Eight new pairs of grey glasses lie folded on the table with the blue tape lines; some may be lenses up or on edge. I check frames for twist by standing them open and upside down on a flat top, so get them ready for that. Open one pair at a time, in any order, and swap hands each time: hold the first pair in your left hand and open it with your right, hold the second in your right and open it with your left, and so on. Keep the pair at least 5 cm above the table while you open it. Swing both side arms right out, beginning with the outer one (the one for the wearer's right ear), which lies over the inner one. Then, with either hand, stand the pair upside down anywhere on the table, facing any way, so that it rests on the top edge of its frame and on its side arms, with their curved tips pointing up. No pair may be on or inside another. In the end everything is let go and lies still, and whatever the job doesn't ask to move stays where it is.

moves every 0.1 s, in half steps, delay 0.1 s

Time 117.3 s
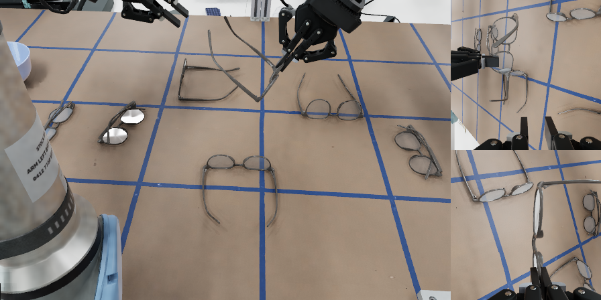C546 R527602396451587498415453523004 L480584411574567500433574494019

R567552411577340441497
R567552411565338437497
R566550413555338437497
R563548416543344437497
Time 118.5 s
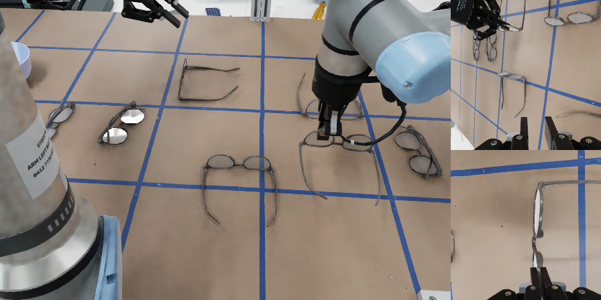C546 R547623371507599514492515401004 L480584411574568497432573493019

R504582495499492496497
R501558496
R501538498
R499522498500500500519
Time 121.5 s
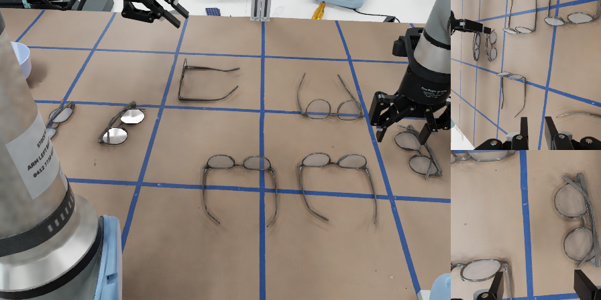C546 R585625371503600504600497496072 L480584411574568497432573493019

R609512506491376502500
R594510506491392504500
R569506505493422502500
R545504504495448503500
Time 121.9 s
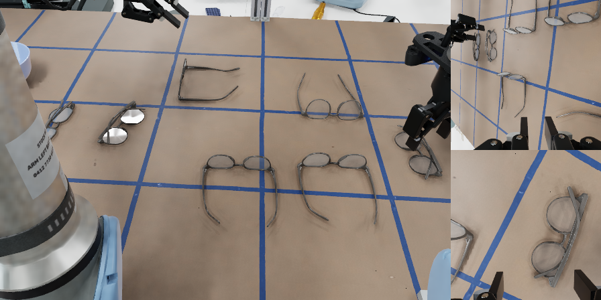C546 R598626371501600501589499546072 L480584411574568497432573493019

R526502503498470501500
R512502501499484502500
R506500502500492500500
hold
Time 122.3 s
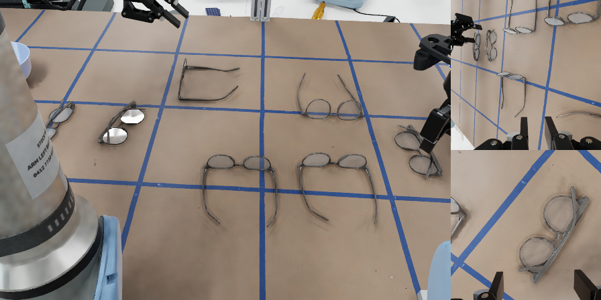C546 R602627372500600500580500561072 L480584411574568497432573493019

hold
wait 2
R501510502
R501522502
R503544503
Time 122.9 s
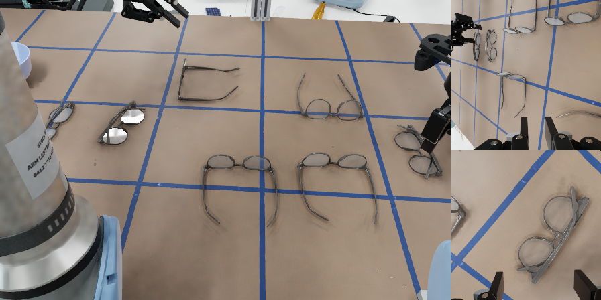C546 R602627372500600500579500561072 L480584411574568497432573493019

R503566503500502500500
R504582501
R504592501
R502584499
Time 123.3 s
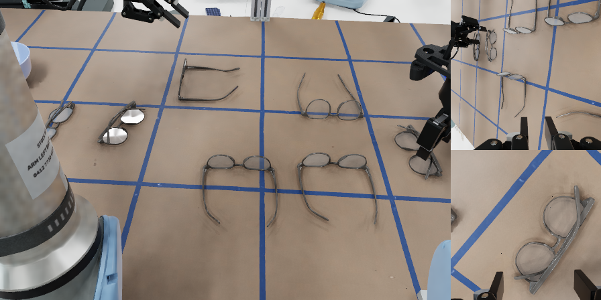C546 R602633372500600500579500561072 L480584411574568497432573493019

R501574498
R501552498
R501532498
R501518498
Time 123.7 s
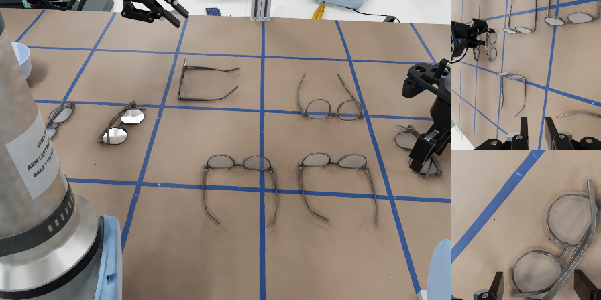C546 R603642373500600500579500561072 L480584411574568497432573493019

R501510498
R501506498
hold
hold
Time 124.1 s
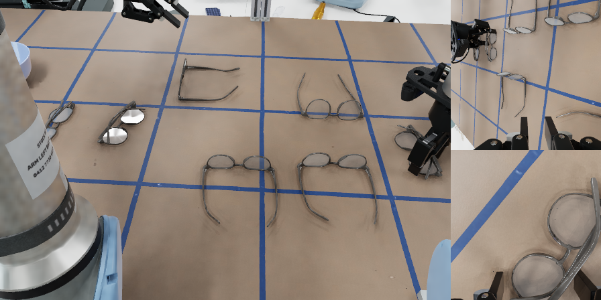C546 R603644373500600500579500561072 L480584411574568497432573493019

hold
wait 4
R500498500500502500460
R500498500500502500460
R500498500500500500460
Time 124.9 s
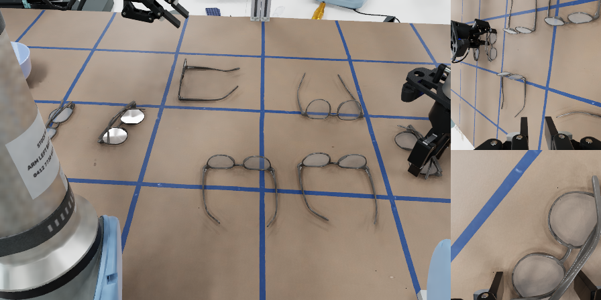C546 R603644372500600500580500561072 L480584411574568497432573493019

hold
R500498500500498500460
R498500499499498502460
R498478499499500502460
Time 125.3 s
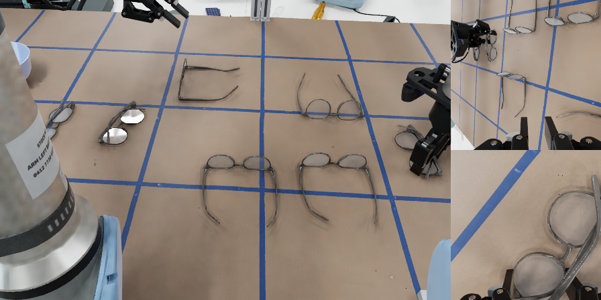C546 R603644372500600500580500560053 L480584411574568497432573493019

R498458499500500500460
R489418503499500504490
R479382509500500506490
R439366518500502516490
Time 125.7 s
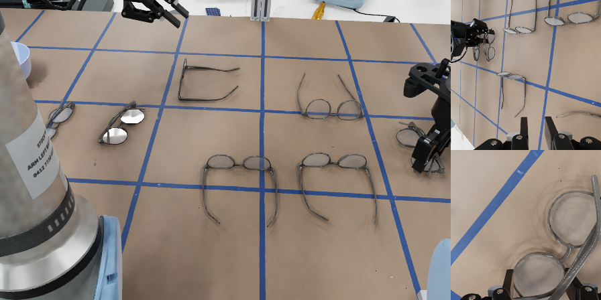C546 R602640372499600499580501560053 L480584411574568497432573493019

R402360524497502526490
R351376535494504542490
R311392544494504552490
R273404553490506564490 L511504499
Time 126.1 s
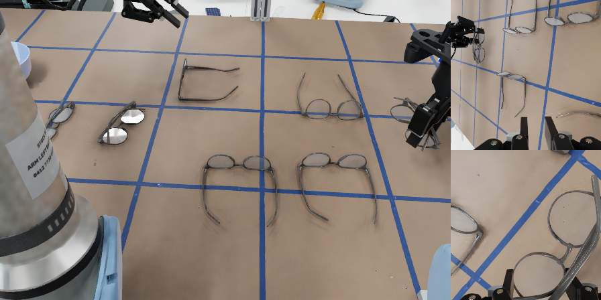C546 R592625375489599498580510559053 L480584411574568497432573493019

R246412560490506572490 L519506499
R231416562487506575490 L553516496
R224418564487508577490 L585524495
R234422560485506575490 L617534491
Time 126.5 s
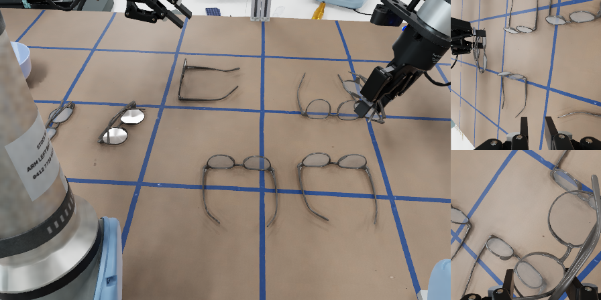C546 R563614382461592495575534557053 L483585411574568497432573494019

R247426558486506571490 L638538491
R283434549487504561490 L640538490
R316444542489504553490 L634538490
R369458530492502537490 L602528491
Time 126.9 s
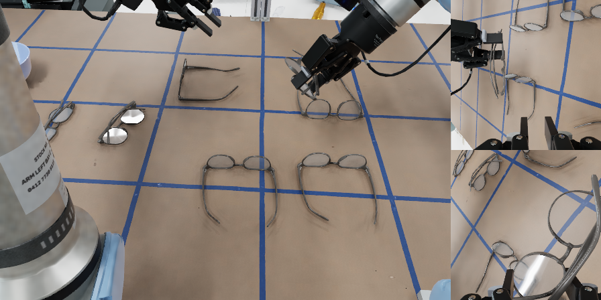C546 R533606389436576492563558552052 L498589411574568497432573494019

R412472519495502526490 L571520493
R449482511498500514490 L543514494
R471490506500500508490 L522508496
R484494504 L511506497
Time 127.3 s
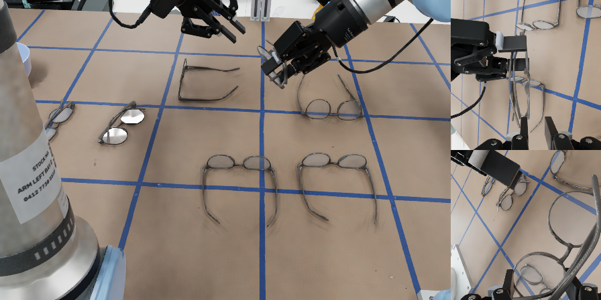C546 R521602391427568490555567549052 L508591410574568497432573494019

R491496502 L505504497
R496496501 L502504499
R498496501 L502502499
hold
